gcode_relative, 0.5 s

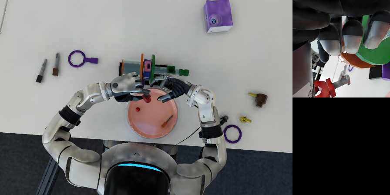R 245 -29 158, -59 76 -28, -80 -59 10, 41, tips -15 -70 126, -15 -124 125, -1 -82 78, 13 -84 74, 29 -88 66. L 222 7 158, -37 -75 -55, 56 -65 51, 8, tips 23 80 129, 20 101 128, 20 80 83, 32 82 74, 44 86 63. Camera 132 -11 899, 12 2 -99, 13 -99 0

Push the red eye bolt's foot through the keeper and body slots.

T1 G91 G1 X-0.6 Y-7.7 Z23.7 A15.8 B-4.2 C-13.0 S44.5
T2 G91 G1 X0.0 Y0.0 Z0.0 A0.0 B0.0 C0.0 S0.0
